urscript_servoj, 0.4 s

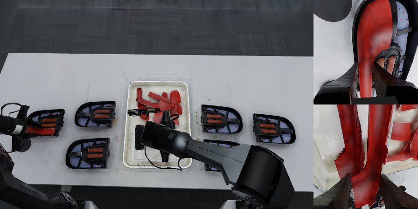R joints 58 107 -74 -24 65 -17, 243 -37 95, 29 -24 -93, 95 -2 31, 44. L joints 48 109 -67 -26 64 -29, 274 456 67, 14 -35 -92, 98 -6 17, 22. Camera 1 -2 856, 43 1 -90, 0 -100 -2
servoj([1.0210, 1.8674, -1.2861, -0.4127, 1.1277, -0.2895]) # right
rq_move(143) # right
servoj([0.8308, 1.9001, -1.1613, -0.4563, 1.1230, -0.5132]) # left
rq_move(199) # left

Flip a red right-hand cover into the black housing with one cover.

servoj([0.9760, 1.8747, -1.3524, -0.3996, 1.1489, -0.3620]) # right
rq_move(178) # right
servoj([0.8310, 1.8951, -1.1626, -0.4508, 1.1213, -0.5232]) # left
rq_move(255) # left
